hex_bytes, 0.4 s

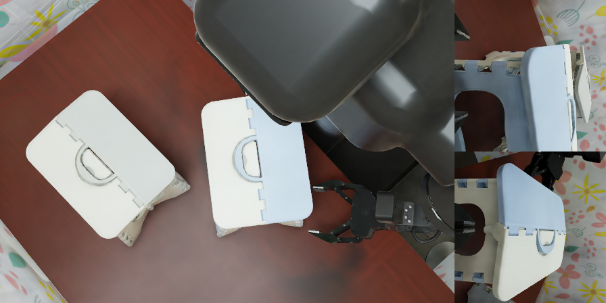R 37 1016 305, 14 44 -89, -99 1 -16, 0. L 163 1064 79, -92 39 11, 14 3 99, 76. Camera 1173, 0 98 18, 100 0 0

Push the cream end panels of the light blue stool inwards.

82C81E9487FD7FE809FFF8617FE9DB7DA7EF80B4DA
